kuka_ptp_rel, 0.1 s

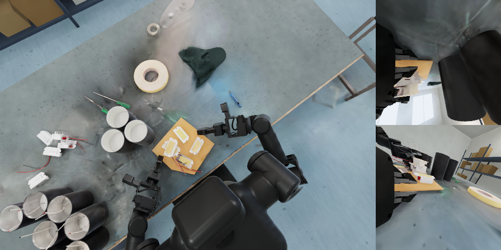R joints 27 -18 -29 -126 -87 76 7, 281 -180 25, 48 80 -37, 13 -48 -87, 23. L joints 31 48 -14 -138 102 13 21, 290 76 23, 58 -68 -45, 9 -49 86, 19. Camera 188 -40 928, 18 -12 -98, -59 -81 -1

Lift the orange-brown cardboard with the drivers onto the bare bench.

R: PTP_REL {A1 0.98, A2 -2.14, A3 0.78, A4 0.31, A5 -0.99, A6 -2.12, A7 0.25}
R: GRIP(23.7)
L: PTP_REL {A1 0.46, A2 0.42, A3 0.54, A4 -0.02, A5 0.32, A6 -0.03, A7 -0.39}
L: GRIP(19.2)
